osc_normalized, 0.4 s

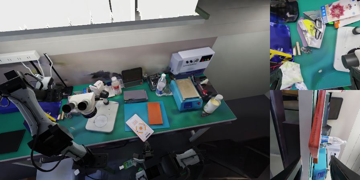R 82 -44 17, 99 6 -12, 12 11 99, 42. L 273 482 315, 49 2 -87, 1 -100 -2, 98. Camera -129 21 862, 62 0 -78, -3 -100 -2

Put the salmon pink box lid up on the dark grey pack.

[0.090, 0.039, -0.017, -0.027, 0.027, -0.004, 0.27, 0.000, 0.000, 0.000, 0.000, 0.000, 0.000, -1.00]
